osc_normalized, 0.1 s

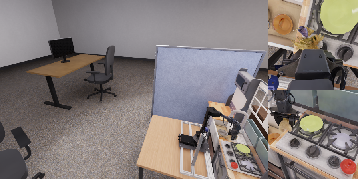R 253 100 85, 2 1 -100, 28 -96 -1, 36. Camera -249 -997 997, -31 84 -46, 94 34 0

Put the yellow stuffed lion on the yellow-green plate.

[0.086, -0.038, 0.004, 0.000, 0.000, 0.000, 1.00]
